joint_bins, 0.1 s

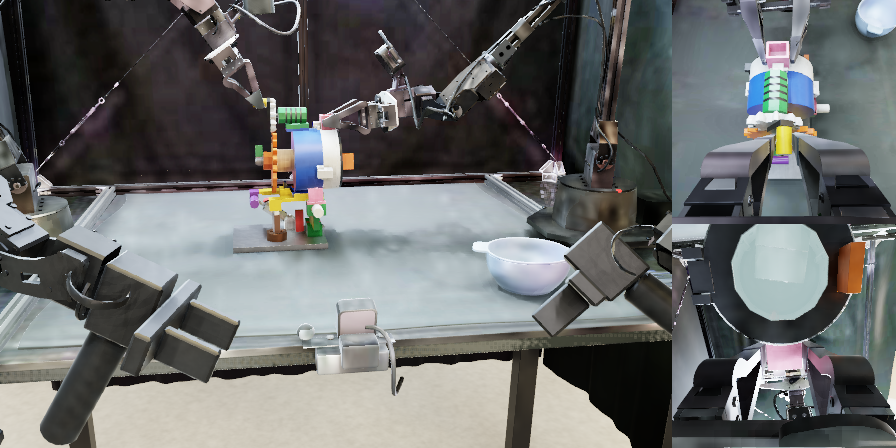R joints -20 -1 49 -30 -48 25, 73 -20 205, -4 100 -8, -100 -3 9, 28. L joints 13 -20 24 -9 51 15, 63 103 240, 2 -58 -81, -100 -2 0, 11. Camera -1022 106 369, 95 -11 -30, -12 -99 0

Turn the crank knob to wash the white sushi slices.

128 129 128 128 128 128 193 128 128 128 128 127 128 0
